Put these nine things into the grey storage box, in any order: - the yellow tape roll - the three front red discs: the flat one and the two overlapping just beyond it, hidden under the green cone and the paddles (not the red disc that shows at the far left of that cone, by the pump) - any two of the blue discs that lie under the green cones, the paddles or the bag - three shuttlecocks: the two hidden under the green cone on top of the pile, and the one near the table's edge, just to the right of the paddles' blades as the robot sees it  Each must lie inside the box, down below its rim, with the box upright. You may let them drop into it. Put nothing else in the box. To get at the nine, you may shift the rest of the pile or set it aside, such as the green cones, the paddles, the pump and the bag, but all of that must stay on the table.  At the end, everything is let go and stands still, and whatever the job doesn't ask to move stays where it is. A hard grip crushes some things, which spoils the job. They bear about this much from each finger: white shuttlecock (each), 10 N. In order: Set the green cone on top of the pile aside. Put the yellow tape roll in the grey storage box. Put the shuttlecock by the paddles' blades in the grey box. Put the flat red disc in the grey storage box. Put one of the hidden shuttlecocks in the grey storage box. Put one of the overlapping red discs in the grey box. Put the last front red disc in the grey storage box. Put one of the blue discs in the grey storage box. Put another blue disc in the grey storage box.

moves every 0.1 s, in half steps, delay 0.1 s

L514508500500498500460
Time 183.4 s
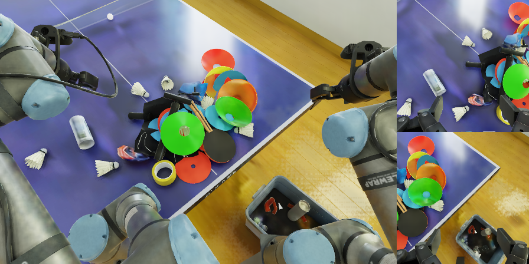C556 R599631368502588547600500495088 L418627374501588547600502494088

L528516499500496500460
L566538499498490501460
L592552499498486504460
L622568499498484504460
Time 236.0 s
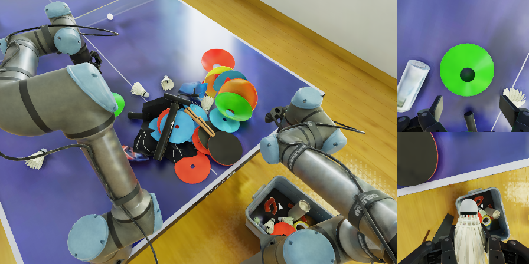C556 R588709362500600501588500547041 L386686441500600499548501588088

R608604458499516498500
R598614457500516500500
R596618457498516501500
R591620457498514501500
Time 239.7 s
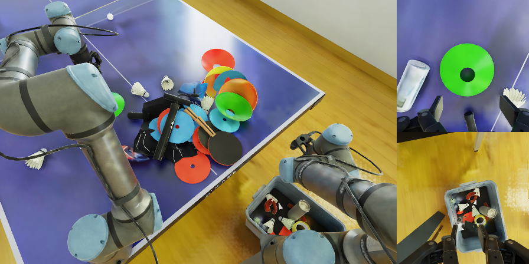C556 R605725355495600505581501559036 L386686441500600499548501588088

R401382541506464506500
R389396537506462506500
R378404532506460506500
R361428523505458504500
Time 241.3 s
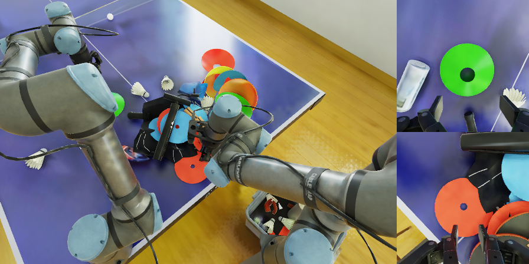C556 R502709360475597500501501600036 L386686441500600499548501588088

R436516493501484502500
R473506498500494500500
R487504501
hold
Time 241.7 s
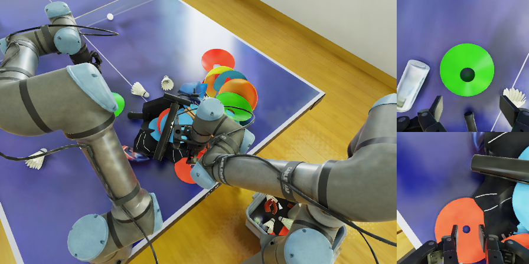C556 R494711359474597498494500600036 L386686441500600499548501588088

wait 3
R483508499
R465516496
R429534493
R408546492
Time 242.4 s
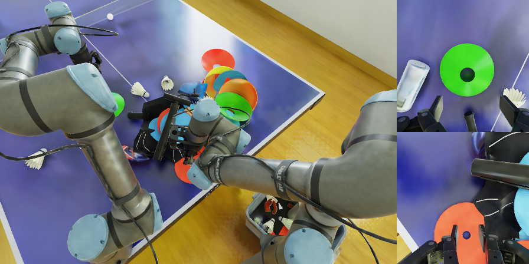C556 R488714359474597498494500600036 L386686441500600499548501588088

R410554493
R430552494
R465550496
R485548498
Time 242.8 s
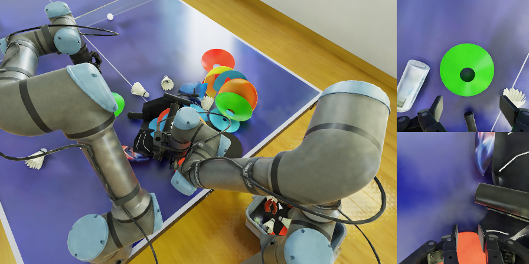C556 R474723357474597498494500600036 L386686441500600499548501588088

R502534499
R502524499
R502510499
R502506499
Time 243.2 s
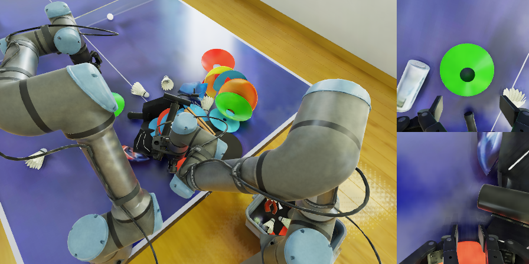C556 R474728357474596498494500600036 L386686441500600499548501588088

hold
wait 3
R510500505500506500500
R522500509500514500500
R537500517500524500500
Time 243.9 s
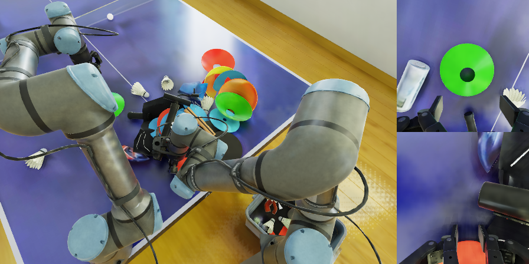C556 R476728358474597499498500600036 L386686441500600499548501588088

R544500522500530500500
R550500523500534500500
R552500522500534500500
R551500517500534500500
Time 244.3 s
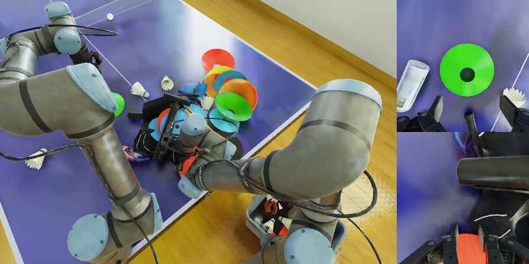C556 R484728361475597504517501598036 L386686441500600499548501588088

R553500516500536500500
R555500513500536500500
R557500512500538500500
R556502507500538500500
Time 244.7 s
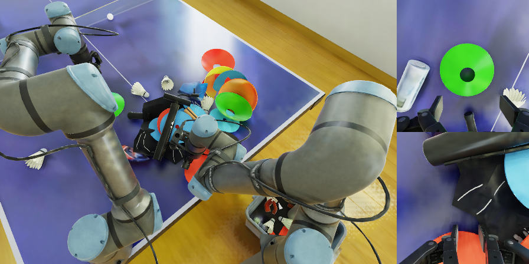C556 R494728364476597510539501592036 L386686441500600499548501588088

R555500505500538500500
R555500501500538500500
R556500498500538500500
R546500497502532499500
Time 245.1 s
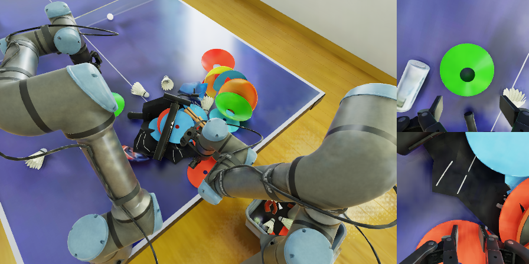C556 R504728364479597515560501580036 L386686441500600499548501588088

R538502497502526499500
R521500499500514500500
R509500499
R501484502
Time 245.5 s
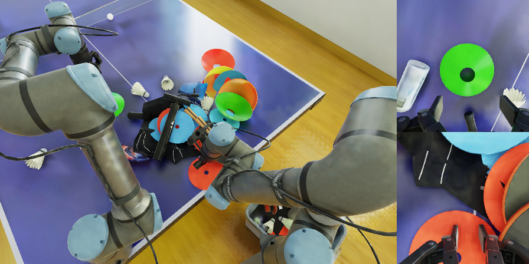C556 R509728364481597518569500572036 L386686441500600499548501588088

R498466504
R504440502498502504500
R512428500494502509500
R546442490481510522500
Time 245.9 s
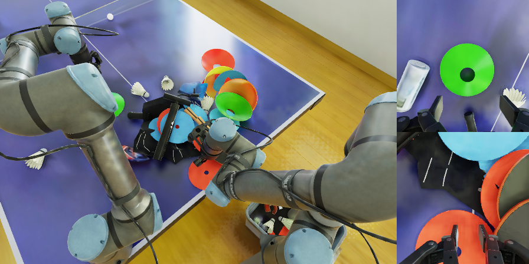C556 R510720363480597516570503572036 L386686441500600499548501588088

R571466481468516532500
R603488473455522545500
R613490469452524551500
R624492467450526555500
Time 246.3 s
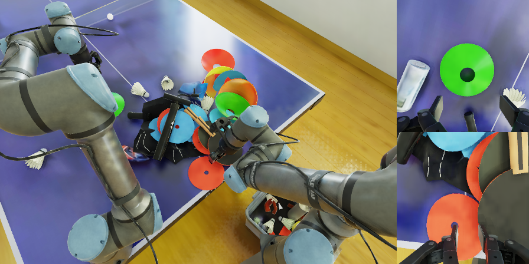C556 R526715359456590497572537558036 L386686441500600499548501588088

R622492466449526554500
R615496468450524552500
R605500472452524551500
R565524480460520546500
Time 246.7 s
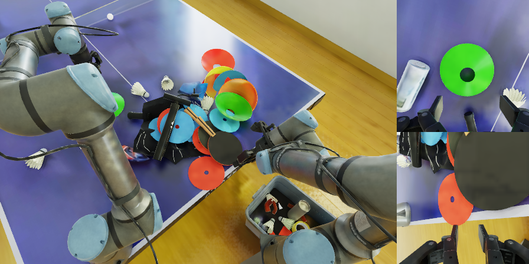C556 R547714353428566480560574529036 L386686441500600499548501588088

R532548487468520544500
R500554493480514532500
R495542496488510522500
R493520500496504509500
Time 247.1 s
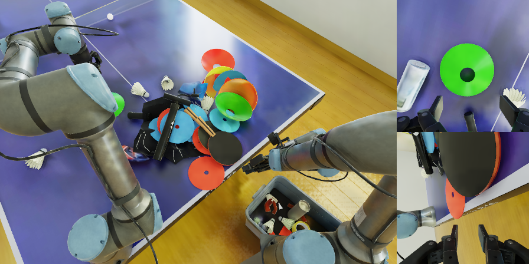C556 R550723351413545479543590511036 L386686441500600499548501588088

R497510499
hold
hold
hold
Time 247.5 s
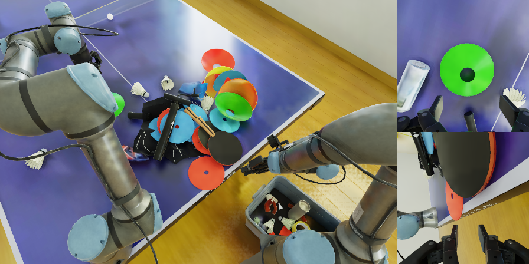C556 R550723351413544479543590511036 L386686441500600499548501588088

hold
R494492501503494493500
R489484502507488489500
R472462504519474474500
R459446507529466463500
R440440509540456454500
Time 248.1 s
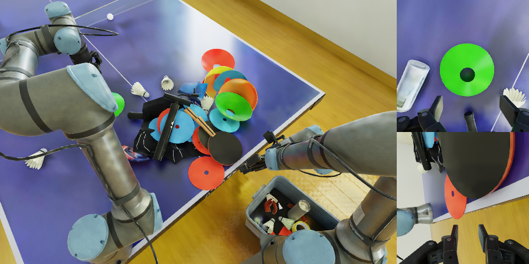C556 R546718351423558473552581525036 L386686441500600499548501588088

R433446509546454452500
R418466512553452460500
R411480513558452464500
R403496514561450469500
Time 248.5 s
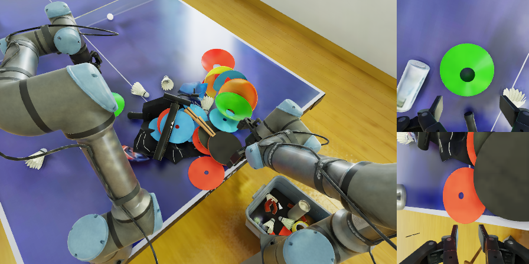C556 R530711353453586479556547568036 L386686441500600499548501588088

R403496514562452471500
R405498515557454474500
R413498512552458474500
R435498510540468482500
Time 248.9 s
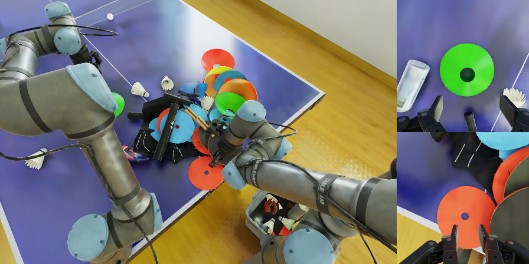C556 R515711355471596499540514591036 L386686441500600499548501588088

R455498507529478489500
R482498504511490495500
R491498501505496497500
hold
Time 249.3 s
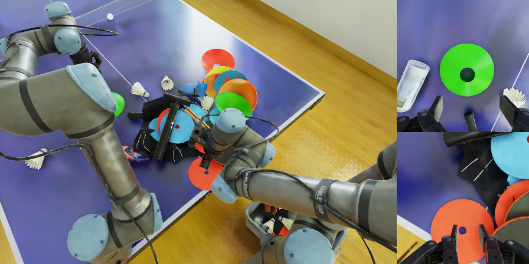C556 R509711356475597508532500595036 L386686441500600499548501588088

hold
hold
hold
R485508502
R473516505
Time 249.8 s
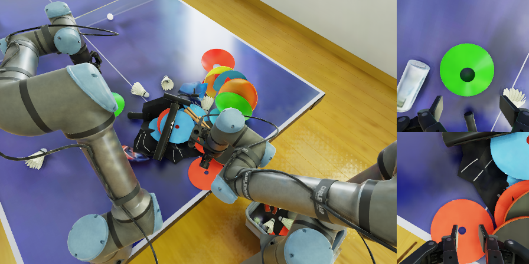C556 R509711356475597508532500595036 L386686441500600499548501588088

R441532511
R420542515
R412550515
R423552513
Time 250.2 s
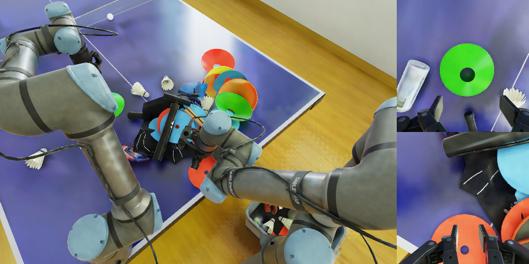C556 R496718359475597508532500595036 L386686441500600499548501588088

R453550508
R477550505
R497536502
R500528500
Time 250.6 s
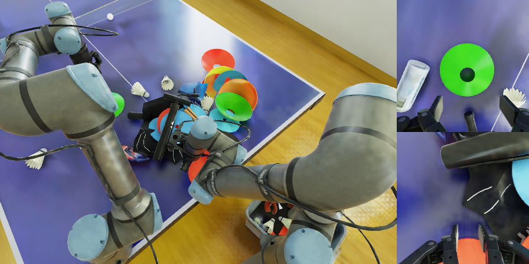C556 R490727360475597509532500595036 L386686441500600499548501588088

R502514499
R502512499
R500506500
R500504500
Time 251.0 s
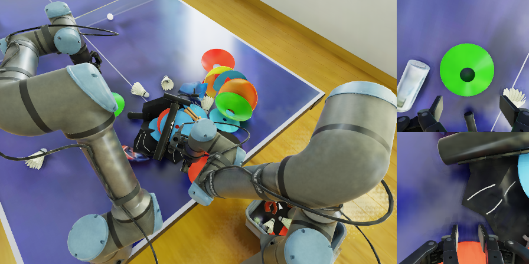C556 R490729360475597509532500595036 L386686441500600499548501588088

R508502502500506500500
R517502504500512500500
R527502505500518500500
R529500505500522500500
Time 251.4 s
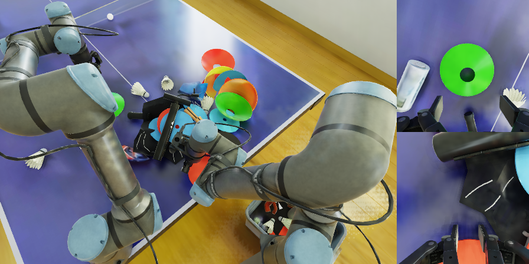C556 R493729360476597510539500592036 L386686441500600499548501588088

R534500505500524500500
R534500505500524500500
R534500505500524500500
R534500505500526500500
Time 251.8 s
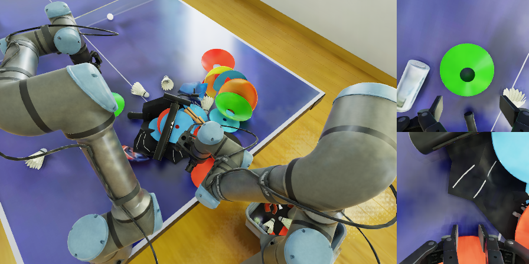C556 R498729361478597513551500586036 L386686441500600499548501588088

R534500505500528500500
R534500505500528500500
R530500502500524500500
R525500503500522500500
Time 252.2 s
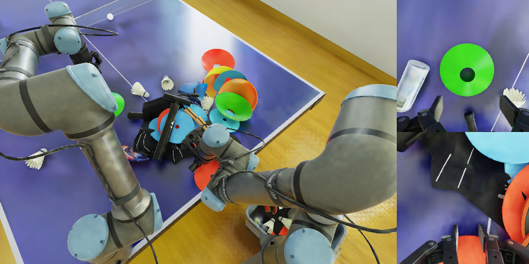C556 R504729361480597517565500576036 L386686441500600499548501588088

R515500502500512500500
R506500501
hold
hold
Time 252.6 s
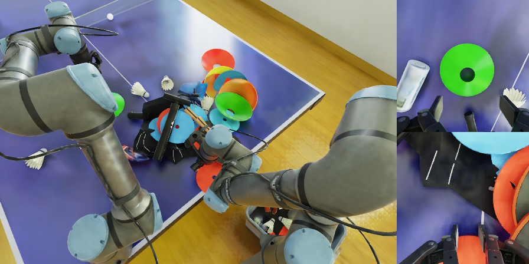C556 R506729362481597518569500573036 L386686441500600499548501588088

hold
R500482500
R499464503
R504434502497502502500
R510422501494504506500
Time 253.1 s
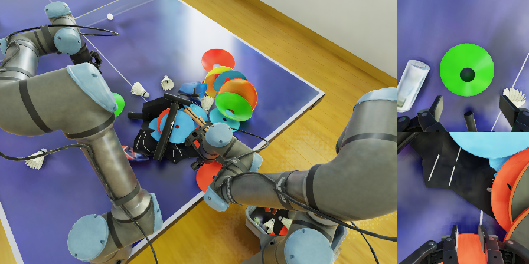C556 R506724361481597517569500573036 L386686441500600499548501588088

R541436491481510522500
R568462481471514532500
R602486471455522545500
R614488466451524550500
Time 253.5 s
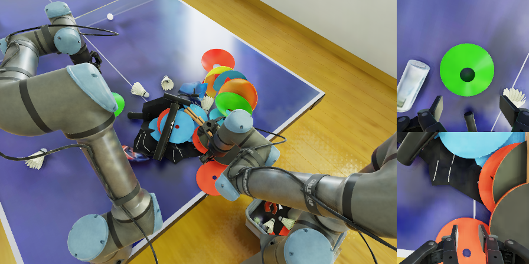C556 R517715358465594503572525565036 L386686441500600499548501588088

R625492466445526556500
R626492463446526557500
R616498467449526554500
R607500468452526551500
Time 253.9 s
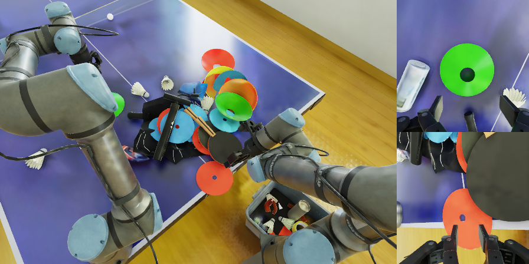C556 R540713352433573483564568536036 L386686441500600499548501588088

R564530478460522546500
R529554486468520544500
R497560492480512529500
R494546494487508520500
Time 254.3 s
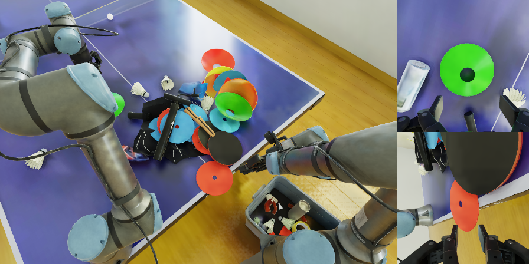C556 R547721348414547479545588512036 L386686441500600499548501588088

R494524499496504509500
R497512499
hold
hold
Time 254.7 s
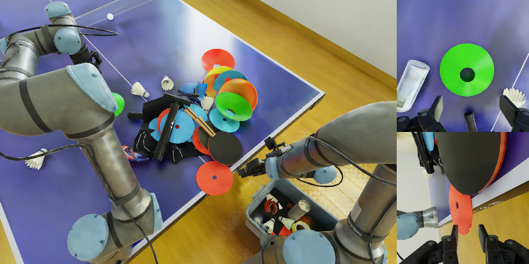C556 R547724348412544480543590510036 L386686441500600499548501588088

hold
R483510496
R467518492
R455526488
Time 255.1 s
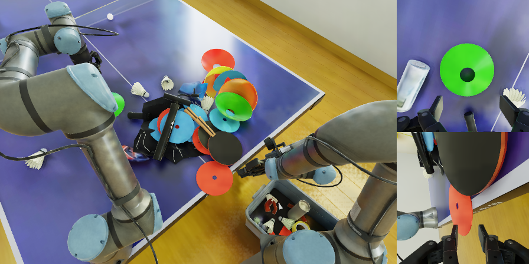C556 R544725348412544480542590511036 L386686441500600499548501588088

R455524488
R459522491
R461520491
R478512495497500499464
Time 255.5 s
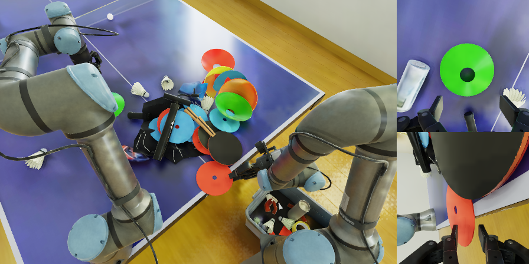C556 R536729346412544480542590511036 L386686441500600499548501588088

R491506496497500499464
R500500500500500500467
R501500502503500501483
R501500502500500500488
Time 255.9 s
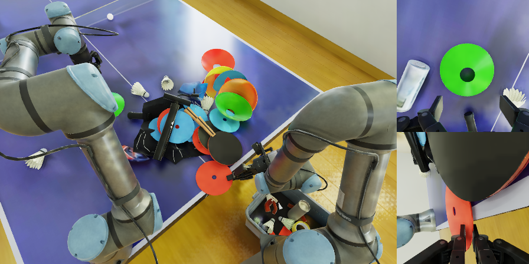C556 R535730346412544480542590510012 L386686441500600499548501588088

R503500501500500500488
R501500502500500500488
hold
hold
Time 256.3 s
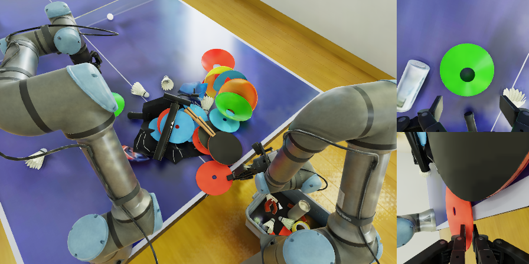C556 R535730346412543479542590510012 L386686441500600499548501588088

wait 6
R507492489
R514482477
R524462466
R529450463
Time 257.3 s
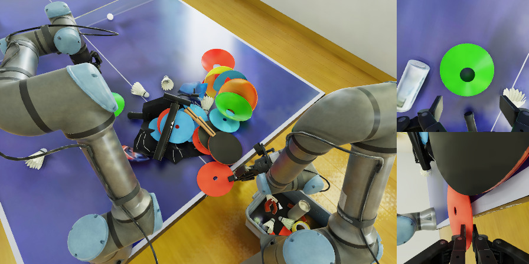C556 R537727342412544479542590510011 L386686441500600499548501588088

R535422462
R538406459500500500492
R532416468500500500494
R524442478
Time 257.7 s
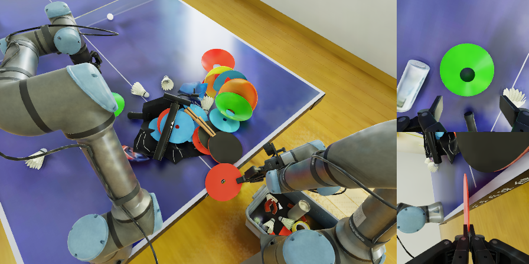C556 R544711335412544479543590510003 L386686441500600499548501588088

R511474491
R503486498
hold
hold
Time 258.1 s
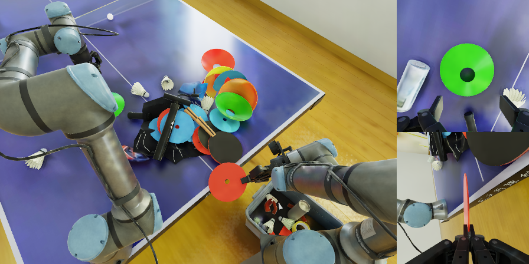C556 R545709334413544479543590510003 L386686441500600499548501588088

R515498498502500499497
R529498498501502497497
R574500498502506492497
R605500498503508489497
R636510495504512483498
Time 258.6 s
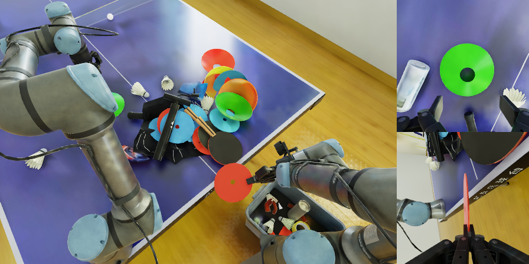C556 R556709334414548482547588509003 L386686441500600499548501588088

R643522491502514480497
R645544487500516477497
R642554486500516474497
R635572481499518472497
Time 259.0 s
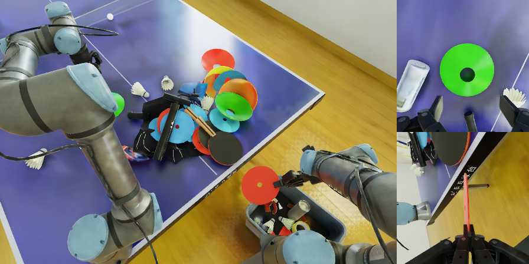C556 R583715332420559490559580505003 L386686441500600499548501588088

R634578480498520471497
R630584477498520471497
R629584480498520471497
R629584480498520471497
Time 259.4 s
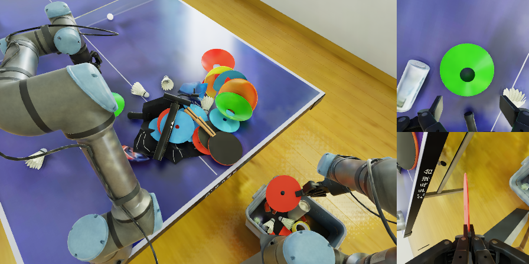C556 R607730328433574499574567496003 L386686441500600499548501588088

R629584480497520469497
R628584479497520469497
R628584479498520471497
R628584479496520472497
